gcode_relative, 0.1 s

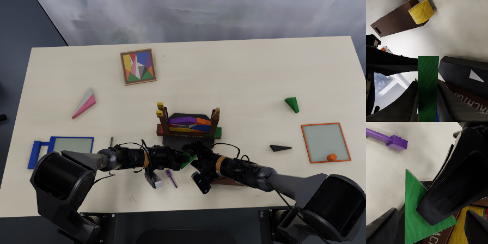R 214 -15 85, 40 65 -65, 54 41 74, 64. L 211 4 78, 7 -85 -52, 58 46 -67, 16. Camera 7 6 907, 37 0 -93, -3 -100 -1

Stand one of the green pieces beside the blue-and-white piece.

T1 G91 G1 X-2.4 Y-5.1 Z7.3 A0.1 B-0.1 C-0.3 S65.0
T2 G91 G1 X0.0 Y0.0 Z0.0 A0.0 B0.0 C0.0 S0.0
